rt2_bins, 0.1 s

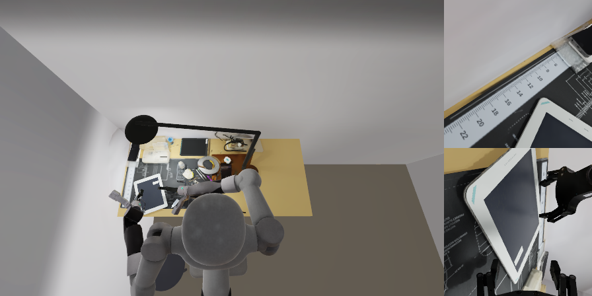R 263 342 60, 12 89 -43, 6 43 90, 69. L 228 519 35, 49 33 -81, 77 -61 21, 69. Camera 79 -25 1312, 35 -2 -94, -2 -100 1

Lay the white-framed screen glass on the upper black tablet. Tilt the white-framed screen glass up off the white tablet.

0 127 130 126 128 128 128 0 129 125 127 128 128 128 0
